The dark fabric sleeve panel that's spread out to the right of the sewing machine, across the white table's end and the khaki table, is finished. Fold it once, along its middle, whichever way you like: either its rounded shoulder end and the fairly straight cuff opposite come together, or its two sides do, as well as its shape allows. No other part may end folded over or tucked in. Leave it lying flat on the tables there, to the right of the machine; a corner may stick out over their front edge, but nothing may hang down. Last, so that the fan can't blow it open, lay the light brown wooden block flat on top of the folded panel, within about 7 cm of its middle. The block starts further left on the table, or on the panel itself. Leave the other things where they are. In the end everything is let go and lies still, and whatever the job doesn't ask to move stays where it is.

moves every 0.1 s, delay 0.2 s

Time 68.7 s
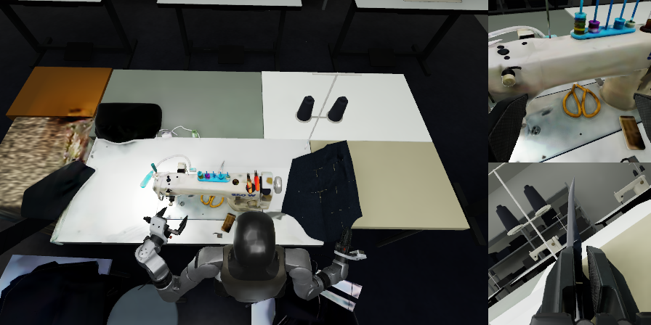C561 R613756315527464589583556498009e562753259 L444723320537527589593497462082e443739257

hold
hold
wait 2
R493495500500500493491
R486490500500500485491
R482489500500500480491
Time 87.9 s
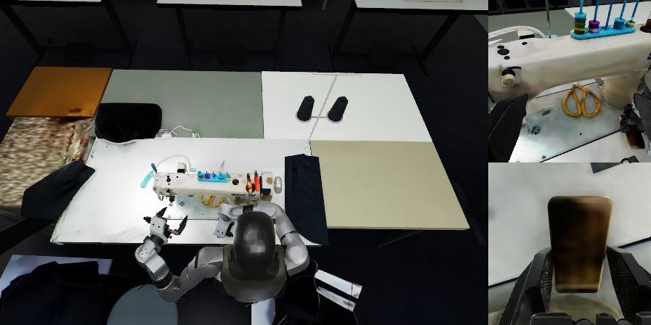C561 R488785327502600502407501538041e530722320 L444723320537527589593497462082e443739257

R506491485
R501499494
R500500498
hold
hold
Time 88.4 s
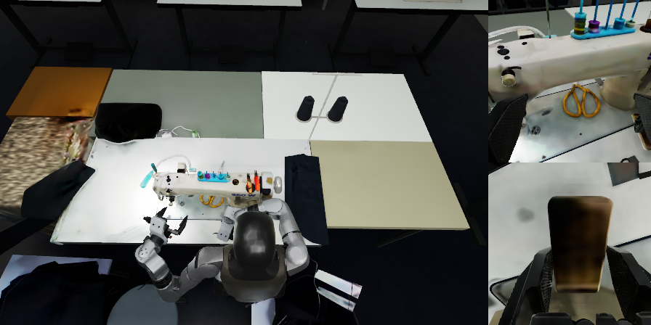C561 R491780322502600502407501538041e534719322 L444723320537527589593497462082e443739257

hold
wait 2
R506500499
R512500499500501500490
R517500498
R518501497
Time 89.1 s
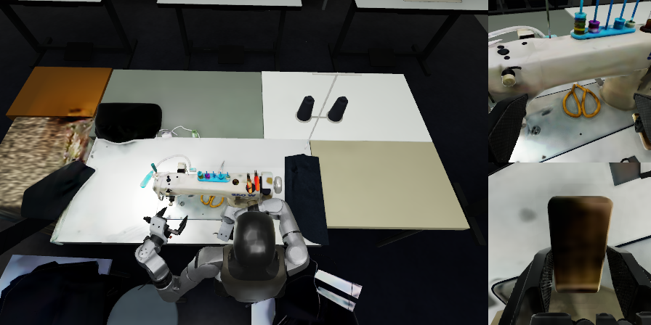C561 R493779322502600501408501538041e535719323 L444723320537527589593497462082e443739257

R517501497500500500490
R517501497
R517501497501501501490
R517501498
R516501498
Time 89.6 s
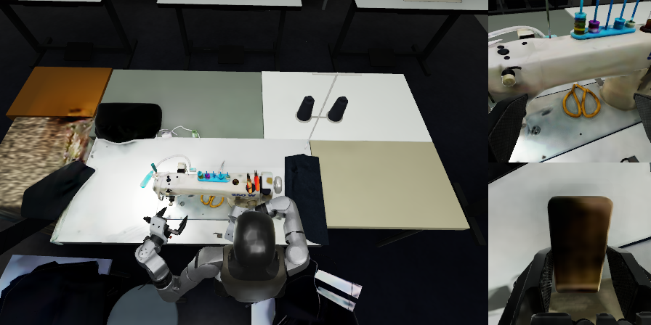C561 R501779321502600500409502540041e542718324 L444723320537527589593497462082e443739257

R516501498501500500490
R516501498
R516501498500501500490
R517501498
R517501498
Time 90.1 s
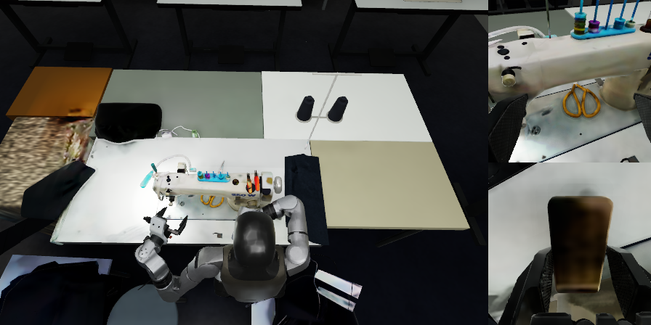C561 R508779320502600501409502542041e549718324 L444723320537527589593497462082e443739257

R517501498501500501490
R516501497
R517502497501501500490
R516502497500501500490
R517502498500502500490
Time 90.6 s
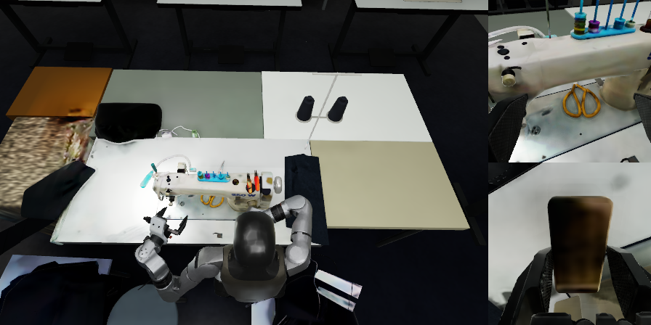C561 R516779320502600501411501545041e556717324 L444723320537527589593497462082e443739257

R517501499500502500490
R517501498
R517501498500501500490
R516501497500501501490
R516501497500502501490
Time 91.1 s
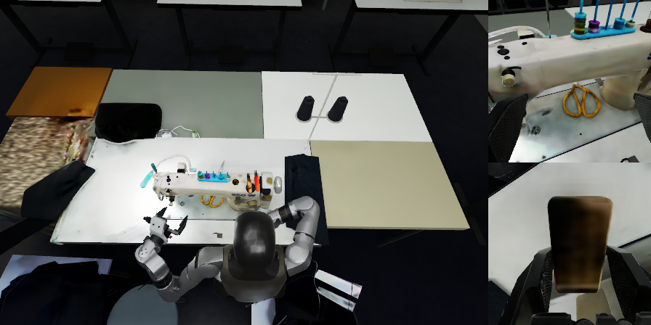C561 R523779320503600501413502549041e563716322 L444723320537527589593497462082e443739257

R517502497500502500490
R517502497500502500490
R517502497500502500490
R517501497500502500490
R517501497500502500490
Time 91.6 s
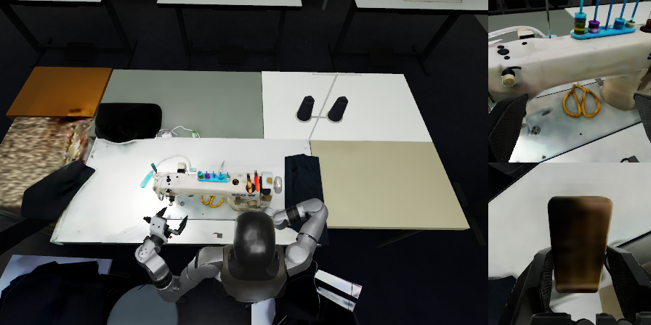C561 R531779320502600501416501554041e570714319 L444723320537527589593497462082e443739257

R517502497500502500490
R517502497499502500490
R517502497499502500490
R517502498499503500490
R516502498499503500490
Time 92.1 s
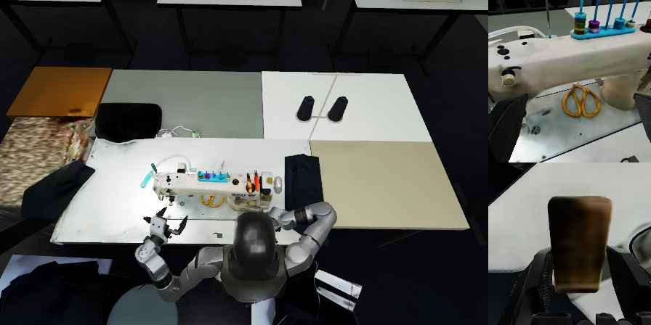C561 R538779320503600502419501559041e576712314 L444723320537527589593497462082e443739257

R516502498499504501490
R517502498499504500490
R518503499499505500490
R518503499499505500490
R515503498499504500490
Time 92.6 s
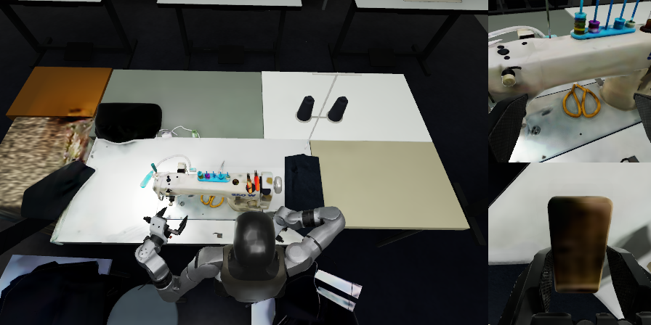C561 R545779321502600502423500564041e581709309 L444723320537527589593497462082e443739257

R514503500499506500490
R514503502498508500490
R516502504498510500490
R515502505498510500490
R513502504499508500490
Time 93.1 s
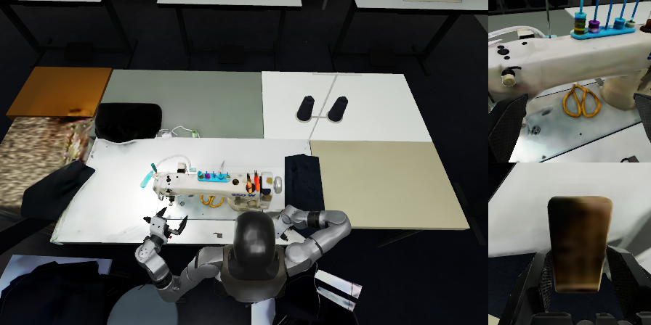C561 R552779323502600502430500572041e584707305 L444723320537527589593497462082e443739257

R513502505499509500490
R514502506499510500490
R515502507499511500490
R515502507499512500490
R511502504499509500490
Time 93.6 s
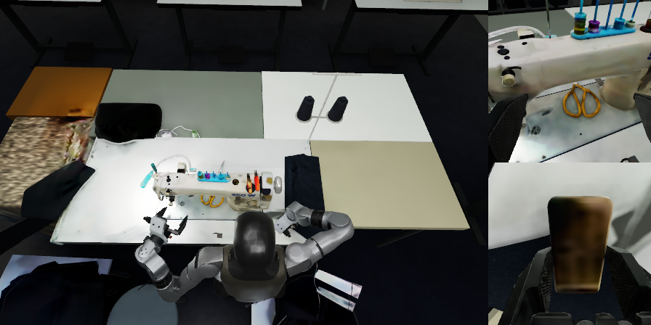C561 R557779326502600501441500581041e586706303 L444723320537527589593497462082e443739257

R511502505499509500490
R513502506499509500490
R516502508499511500490
R516501508500512500490
R511501505500509500490
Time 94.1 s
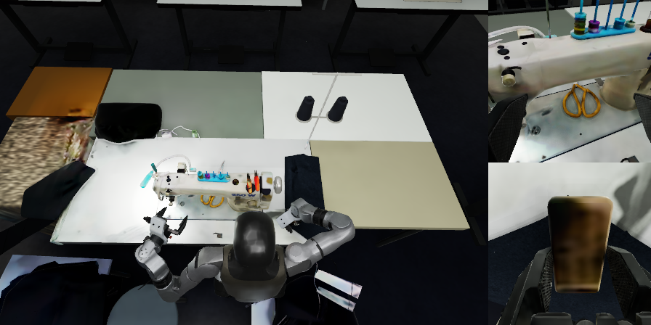C561 R562779329502600500452501588041e586706302 L444723320537527589593497462082e443739257

R512501505500509500490
R513502507499510500490
R516502509499512500490
R516502509499513500490
R511501505499509500490
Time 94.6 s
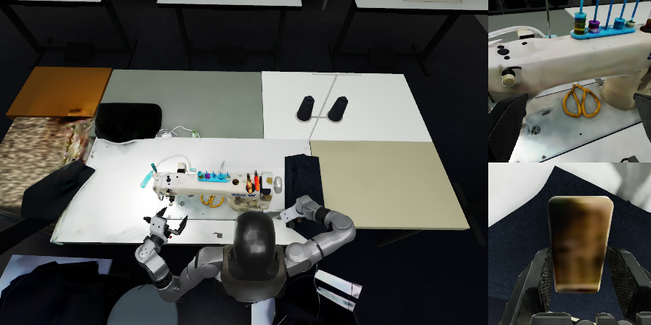C561 R567779333502600500465500594041e587706302 L444723320537527589593497462082e443739257

R510501506499509500490
R510501508499511500490
R512502512500513500490
R511502510500512499490
R510501511500513499490
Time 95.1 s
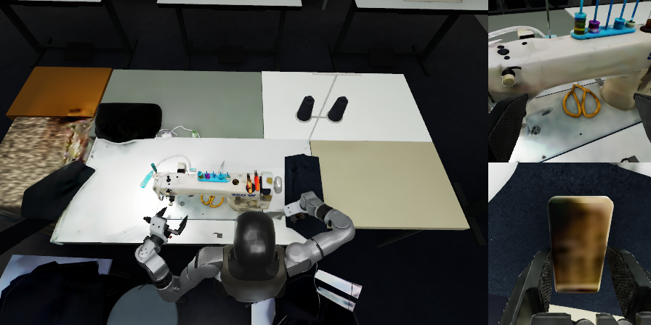C561 R571779337502600500479500598041e586707303 L444723320537527589593497462082e443739257

R509501512499514500490
R509501515499515500490
R509500511500512499490
R510500511500513499490
R509500512500513499490e497508504
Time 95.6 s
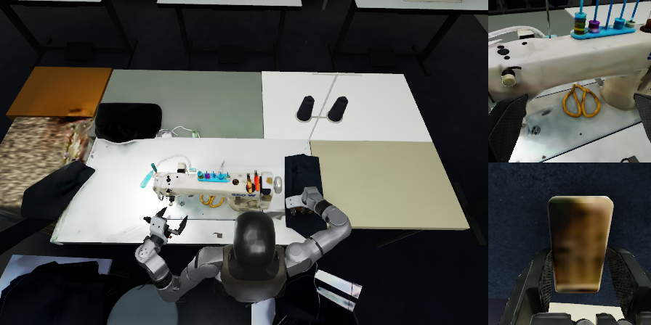C561 R573780342502600499497501600041e584709306 L444723320537527589593497462082e443739257

R509500514500514500490
R509499513501512499490
R509498514501511499490
R508499511500510499490
R508499510500510499490
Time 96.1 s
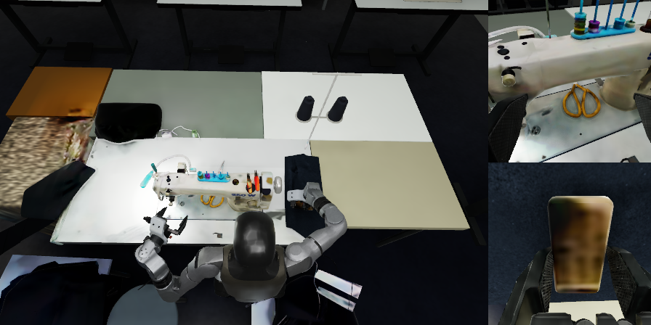C561 R575780347502600498513501599041e582712308 L444723320537527589593497462082e443739257

R508499509501509499490
R506499509501508499490
R506498508501508499490
R506498507500507499490
R506498506500506499490
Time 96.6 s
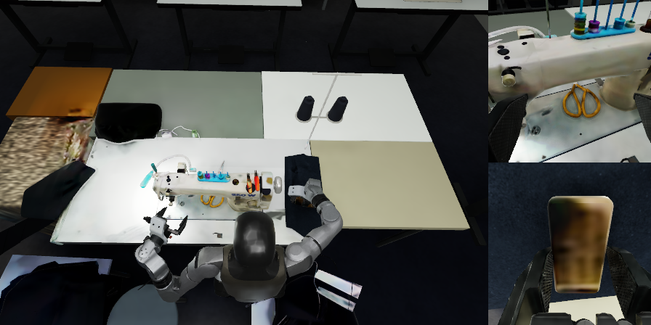C561 R577780351502600498524501597041e580714311 L444723320537527589593497462082e443739257

R506498506501505500490
R506498506501505500490
R505498506501505499490
R505499506500505499490
R506498506500505499490
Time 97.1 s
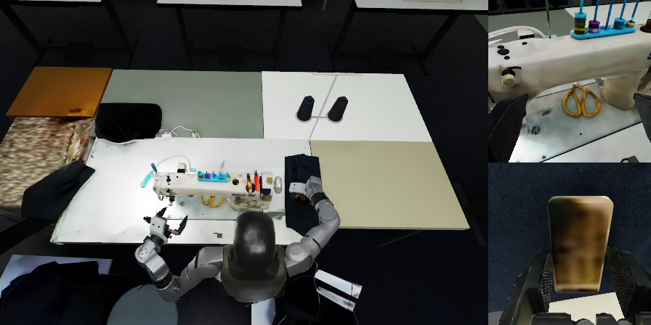C561 R578780353501600498531501595041e578715313 L444723320537527589593497462082e443739257

R506498506501506499490
R506498506501505499490
R505498506501505499490
R506498506500505499490
R506498506500505499490
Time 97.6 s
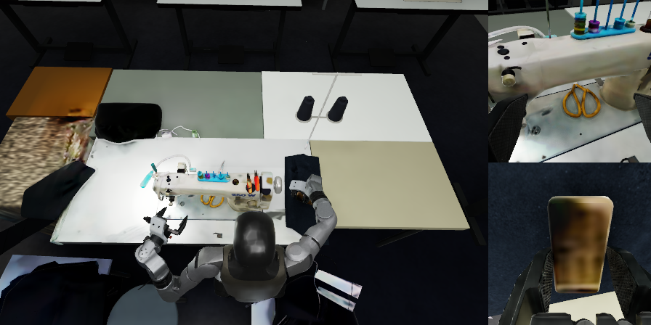C561 R578780355501600498537501593041e576716314 L444723320537527589593497462082e443739257

R505498505501504499490
R505497503
R505497501
R505498501
R505498501
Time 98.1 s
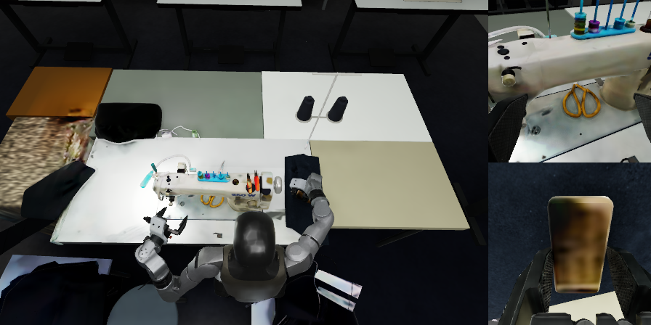C561 R578780356501600498541502591041e574717315 L444723320537527589593497462082e443739257

R504498501
R504498501
R503499500
R502500500
hold
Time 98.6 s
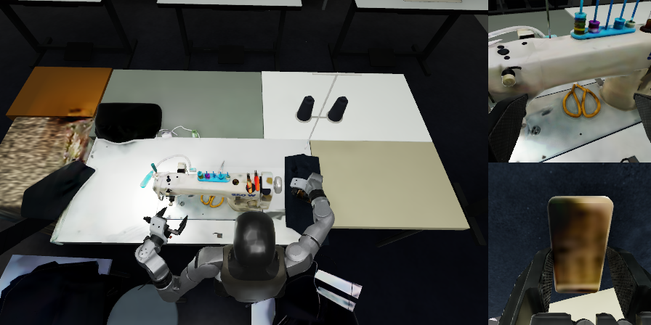C561 R579780356502600498541501591041e574716315 L444723320537527589593497462082e443739257

hold
hold
hold
R500503500
R500506501
R500508501
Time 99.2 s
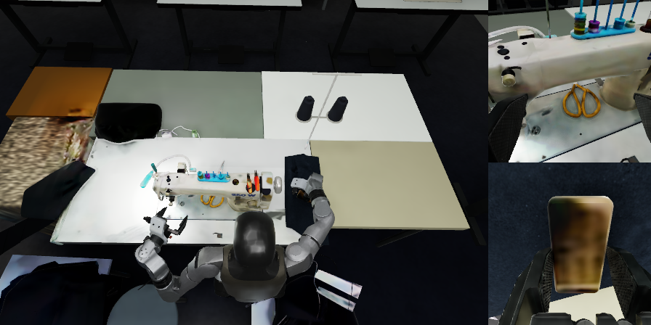C561 R580780356502600498542500591041e574717315 L444723320537527589593497462082e443739257

R500509500
R501508499
R500508499
R500507499
R499506499
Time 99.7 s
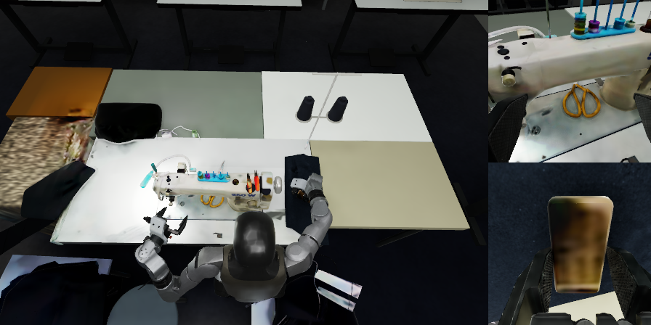C561 R580782357502600499542500591041e573718316 L444723320537527589593497462082e443739257

R500506499
R500506499
R500507499
R500507499
R499507499
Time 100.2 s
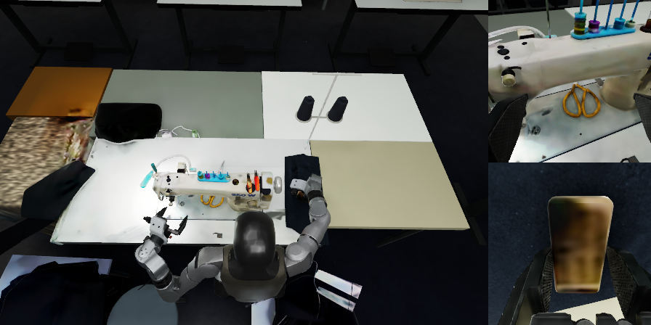C561 R580784357502600499542500591041e572720316 L444723320537527589593497462082e443739257

R500505499
R500505498
R500506498
R500508498
R500507497499499500524
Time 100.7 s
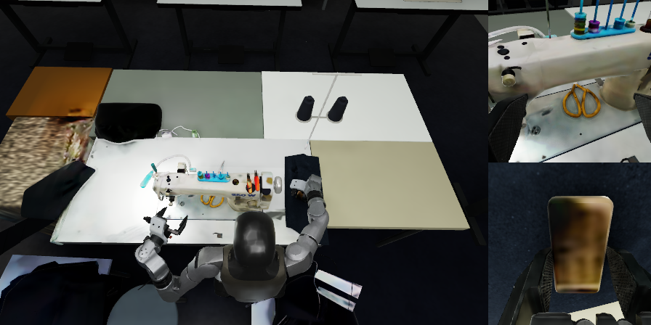C561 R580786358502600499542500591041e571721317 L444723320537527589593497462082e443739257

R500506497499499500524
R499506495498499500518
R498506494497499500500
R498506494497499500500
R498506494497499500500
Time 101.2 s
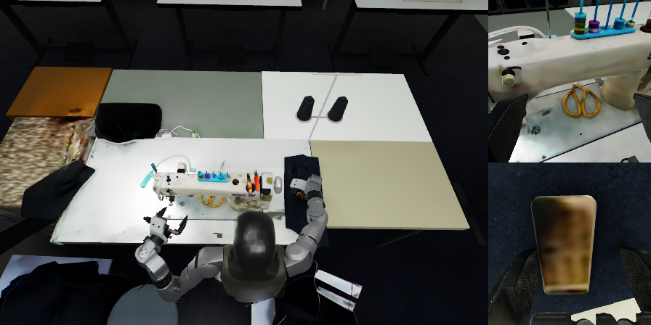C561 R580786359502600501542498591063e570721317 L444723320537527589593497462082e443739257

R499505494
R499505495
R499505495
R500504495
R500504495
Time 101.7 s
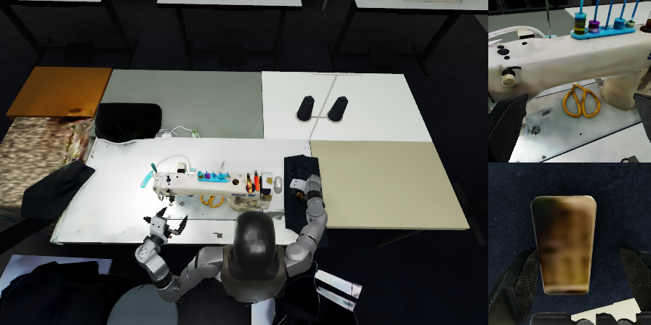C561 R580786358502600500542499591063e570722317 L444723320537527589593497462082e443739257

R500504495
R500504496
R500504496
R500504496
R499492495498500500505
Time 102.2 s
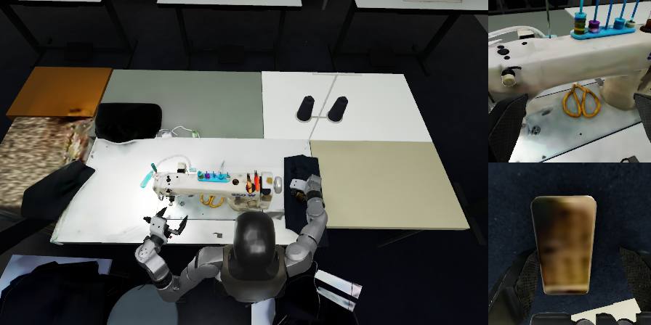C561 R580786358502600500542499591063e570721317 L444723320537527589593497462082e443739257

R499480494498500500505
R496471486502499499508
R494468482507500497505
R488470471511499497508
R481472468513498497505
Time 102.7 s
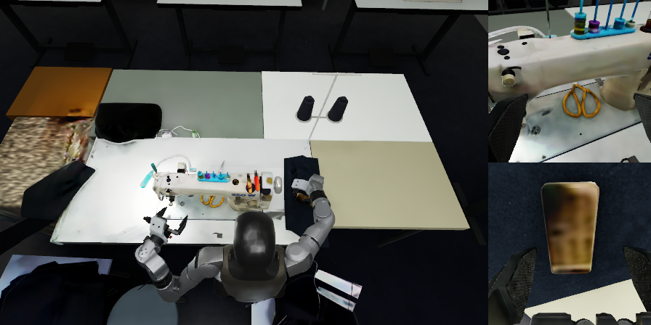C561 R583778353505600501544497590072e578715312 L444723320537527589593497462082e443739257

R482470466515498496507
R479472465514497497505
R487480477510499498500
R491489491505499499500
R494496501
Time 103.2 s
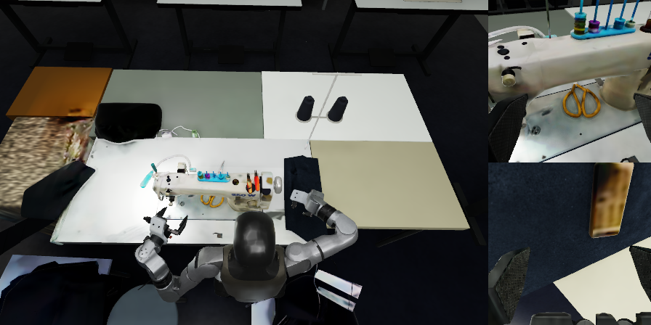C561 R577767338511598518542479588081e588705299 L444723320537527589593497462082e443739257

R498497503
R497496504
R498496504
R499497503
R500498501
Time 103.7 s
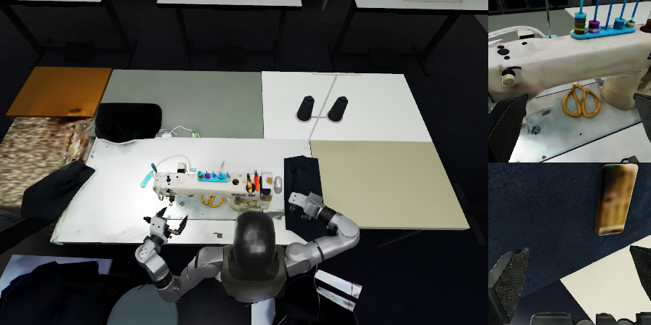C561 R575767338511598519541478588081e589704297 L444723320537527589593497462082e443739257

R500499501
hold
hold
hold
hold
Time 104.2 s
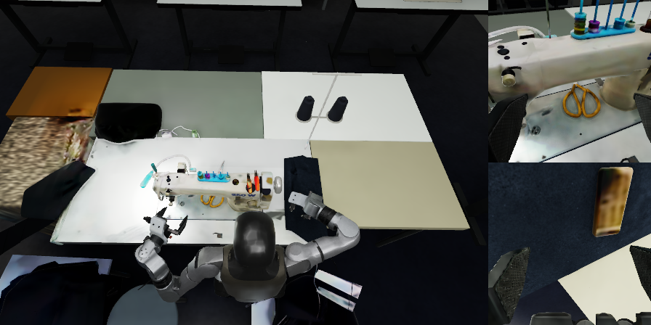C561 R575766339511597520541477588081e589704297 L444723320537527589593497462082e443739257

hold
hold
hold
hold
hold
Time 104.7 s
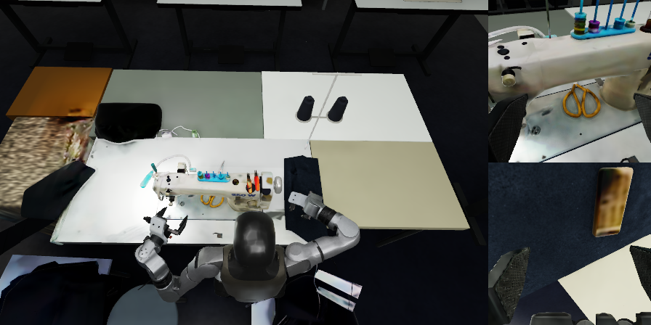C561 R575766339511597520541477588081e589704297 L444723320537527589593497462082e443739257

hold
hold
hold
hold
hold
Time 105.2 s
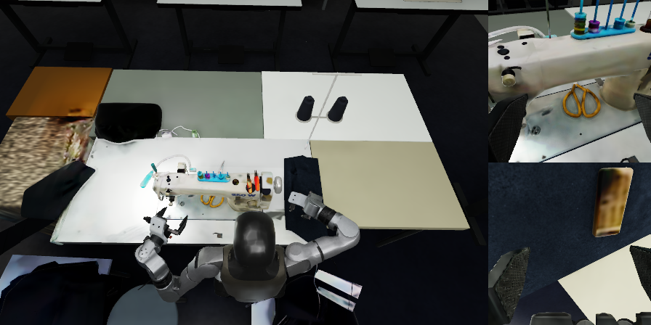C561 R575766339511597520541477588081e589704297 L444723320537527589593497462082e443739257

done
